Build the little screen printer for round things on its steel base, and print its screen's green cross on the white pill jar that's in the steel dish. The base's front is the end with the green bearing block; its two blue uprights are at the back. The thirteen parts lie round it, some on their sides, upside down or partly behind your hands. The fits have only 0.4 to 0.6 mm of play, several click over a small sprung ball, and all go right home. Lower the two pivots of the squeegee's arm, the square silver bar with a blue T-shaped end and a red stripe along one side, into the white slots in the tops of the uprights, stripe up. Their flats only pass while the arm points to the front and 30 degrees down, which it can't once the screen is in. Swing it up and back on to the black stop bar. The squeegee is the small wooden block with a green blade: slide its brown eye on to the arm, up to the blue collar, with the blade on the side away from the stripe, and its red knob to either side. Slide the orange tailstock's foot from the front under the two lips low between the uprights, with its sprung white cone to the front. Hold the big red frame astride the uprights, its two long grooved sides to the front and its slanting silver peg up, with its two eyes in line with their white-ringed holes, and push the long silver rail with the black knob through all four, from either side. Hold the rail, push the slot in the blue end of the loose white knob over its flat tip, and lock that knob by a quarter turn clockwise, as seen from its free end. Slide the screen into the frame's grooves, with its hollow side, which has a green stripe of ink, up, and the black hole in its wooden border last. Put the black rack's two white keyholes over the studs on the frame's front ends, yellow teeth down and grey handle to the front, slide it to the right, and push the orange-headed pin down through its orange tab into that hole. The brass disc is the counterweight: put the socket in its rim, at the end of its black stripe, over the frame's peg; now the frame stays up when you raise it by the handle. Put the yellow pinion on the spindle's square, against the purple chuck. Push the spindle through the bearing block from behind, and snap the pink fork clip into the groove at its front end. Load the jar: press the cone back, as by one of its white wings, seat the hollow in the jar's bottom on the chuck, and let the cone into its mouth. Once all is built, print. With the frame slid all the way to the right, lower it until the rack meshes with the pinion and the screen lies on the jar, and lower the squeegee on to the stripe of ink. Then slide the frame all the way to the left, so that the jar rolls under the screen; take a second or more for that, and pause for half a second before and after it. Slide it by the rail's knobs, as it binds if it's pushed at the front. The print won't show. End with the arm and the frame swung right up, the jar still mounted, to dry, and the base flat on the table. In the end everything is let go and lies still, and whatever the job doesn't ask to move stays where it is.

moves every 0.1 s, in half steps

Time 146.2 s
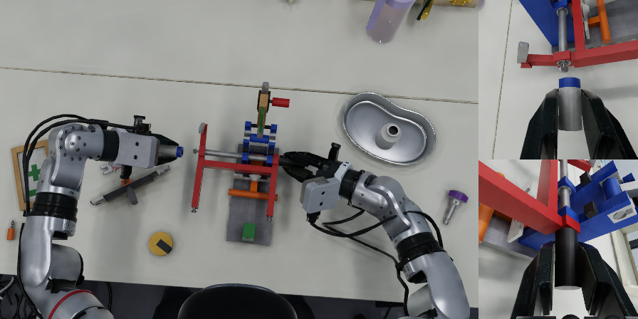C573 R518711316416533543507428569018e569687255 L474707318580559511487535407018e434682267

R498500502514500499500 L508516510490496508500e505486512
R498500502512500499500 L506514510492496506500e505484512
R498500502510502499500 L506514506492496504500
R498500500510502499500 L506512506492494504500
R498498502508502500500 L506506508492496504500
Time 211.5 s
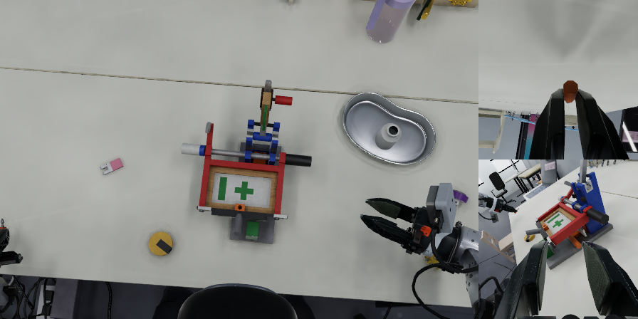C573 R547694291409510540540546579031e581667233 L399719287496579561401506486010e419660225

L529482511529468485491
L531482510529468483491
L533482512525468481491
L535482512525468479491
L534484508521466475491
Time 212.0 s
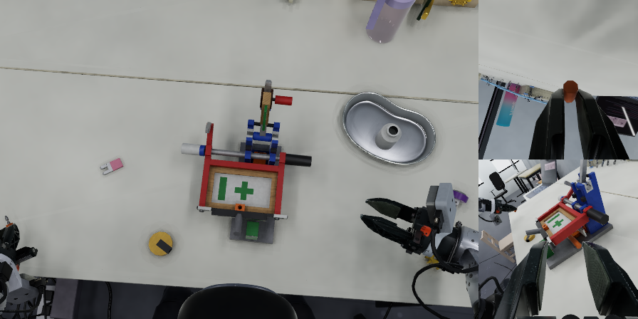C573 R547694291409510540540546579031e581667233 L404716288486566574410522463010e421665216

L536486506519466473491
L540490504514468469491
L542492504514468469491
L544492504510470467491
L544492504508470466491
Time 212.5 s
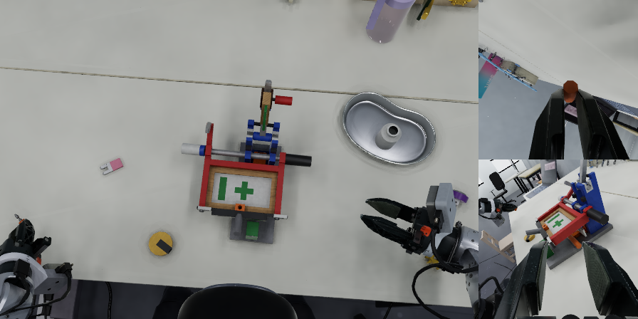C573 R547694291409510540540546579031e581667233 L411714289479561577429545445010e424671211

L546494502506472462491
L546496500504474460491
L548496500502476458491
L550496501498478458491
L554494501496480456491
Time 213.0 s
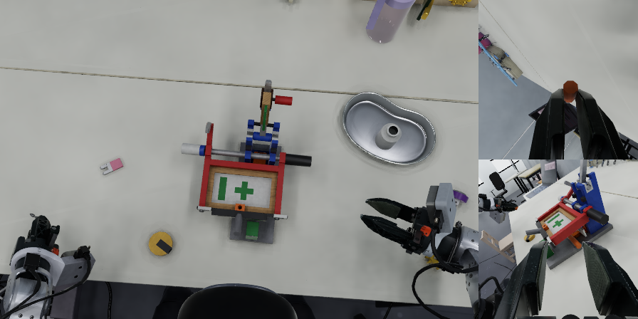C573 R547694291409510540540546579031e581667233 L419712290480564574457563435010e425677211

L554496499494484454491
L554498497492486452491
L554496499490490452491
L554492499488492453491
L556494499486496455491e497520520
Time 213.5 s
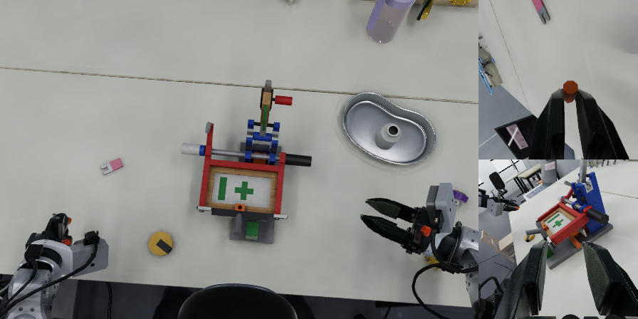C573 R547694291409510540540546579031e581667233 L428711290495573569488568427010e425680214

L558494499484500455491e497518524
L558494499482502455491
L556494495480506455491
L556494497480510457491
L556494495478514457491
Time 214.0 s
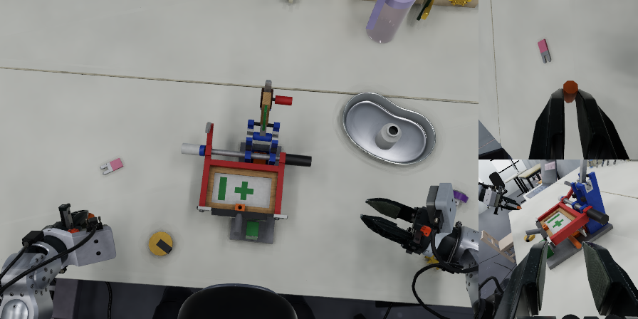C573 R547694291409510540540546579031e581667233 L439709291521578559509559420010e424683220

L556494497478516459491
L558496495476518459491
L560496493476522461491
L560494493474526461491
L560494493474528463491
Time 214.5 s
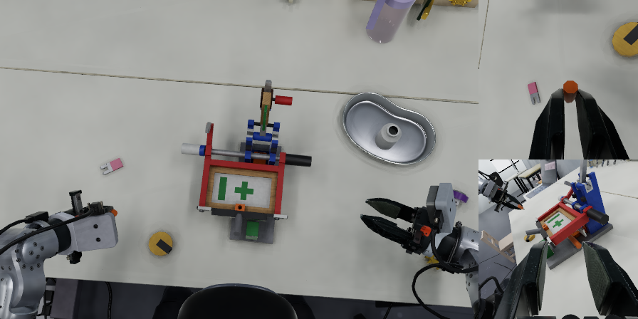C573 R547694291409510540540546579031e581667233 L449708292550576542512542410010e422683229

L560494491474530465491
L558496489474532467491
L558494489475534471491e492480548
L558494489475536473491e495478552
L558494489475536473491
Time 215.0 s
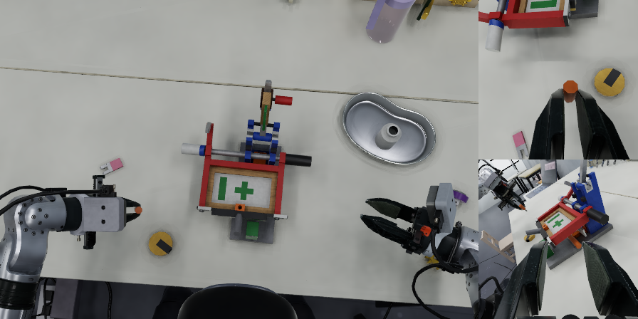C573 R547694291409510540540546579031e581667233 L461706292572567516498525403010e421682241

L560492491475536471491
L560494489475538475491
L560494489475540479491e519500565
L562494489477542481491e523496567
L564494489475542483491
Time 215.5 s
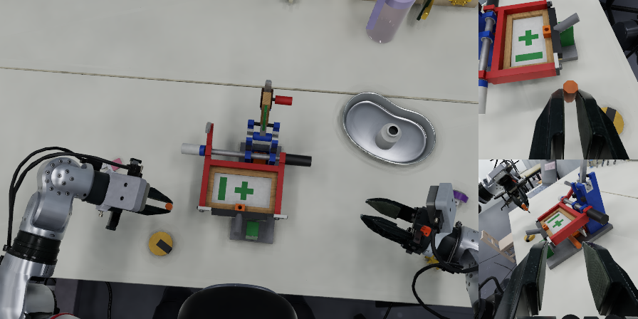C573 R547694291409510540540546579031e581667233 L474704293582555484474511404010e426683255

L574494492481530487491
L580492496490518495491
L574490498496510498491e520488535
L556492497500506500491e509480528
L546494496
